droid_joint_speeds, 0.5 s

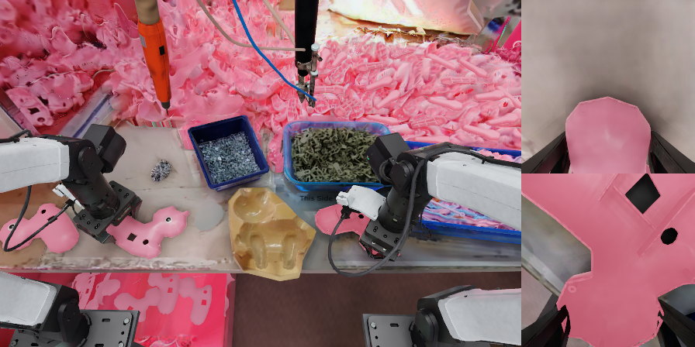R joints 17 76 38 -53 0 -38, 175 -257 33, -2 -2 -100, 83 -56 -1, 71. L joints -9 84 40 -46 0 -70, 204 277 16, -1 0 -100, 87 -48 -1, 61. Camera -93 -26 648, 57 1 -82, 2 -100 -1

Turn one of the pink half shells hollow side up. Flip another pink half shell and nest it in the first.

[0.00, 0.01, -0.02, 0.02, 0.00, 0.00, 0.34, 0.00, 0.00, 0.00, 0.00, 0.00, 0.00, 0.43]
